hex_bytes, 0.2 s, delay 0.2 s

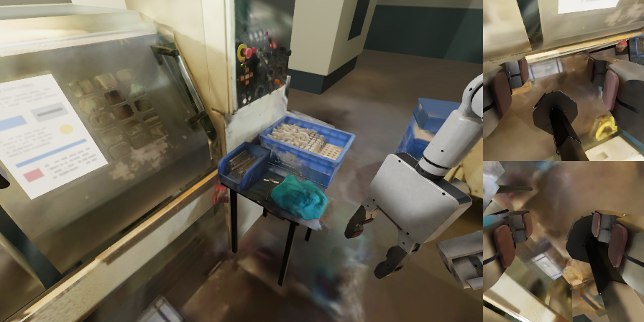R 339 568 346, -9 100 1, 28 3 -96, 101. L -504 308 294, 0 95 31, 78 -20 60, 102. Base. Camera 797, 0 60 80, 100 0 0

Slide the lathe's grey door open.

8027F57F28108027FC000800800800800800800000800800800
